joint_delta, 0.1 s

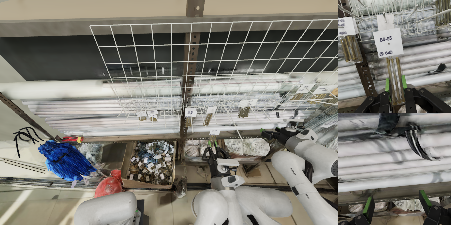R joints -8 -71 -42 -172 -13 158 -33, 348 -548 696, 84 -1 -54, 0 -100 3, 88. L joints 8 -76 -79 -135 24 146 -95, 246 -170 749, 100 -4 4, -4 -100 0, 25. Camera -75 59 1370, 66 -2 -75, -4 -100 -1

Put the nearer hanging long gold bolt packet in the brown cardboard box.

L488515481487484495495475
